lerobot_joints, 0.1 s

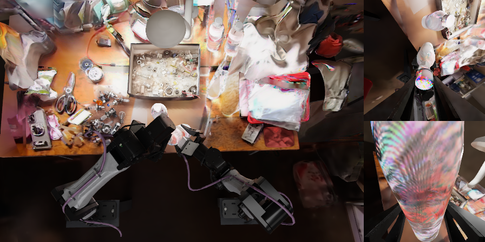R joints 40 88 18 62 -8 -25, 283 -44 162, 66 73 -15, 72 -57 39, 62. L joints -53 106 128 -91 0 -115, 233 4 321, 22 -28 -94, 85 -42 32, 32. Camera 83 -57 1254, 22 0 -97, -2 -100 0
{"right_j1.pos": 39.6, "right_j2.pos": 88.3, "right_j3.pos": 17.7, "right_j4.pos": 61.7, "right_j5.pos": -8.2, "right_j6.pos": -24.6, "right_grip.pos": 70, "left_j1.pos": -52.9, "left_j2.pos": 106.3, "left_j3.pos": 128.5, "left_j4.pos": -91.3, "left_j5.pos": -0.2, "left_j6.pos": -114.7, "left_grip.pos": 35}

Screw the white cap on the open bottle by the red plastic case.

{"right_j1.pos": 39.7, "right_j2.pos": 88.3, "right_j3.pos": 17.7, "right_j4.pos": 61.3, "right_j5.pos": -8.1, "right_j6.pos": -24.5, "right_grip.pos": 25, "left_j1.pos": -52.6, "left_j2.pos": 100.8, "left_j3.pos": 118.4, "left_j4.pos": -82.8, "left_j5.pos": -0.5, "left_j6.pos": -114.3, "left_grip.pos": 0}
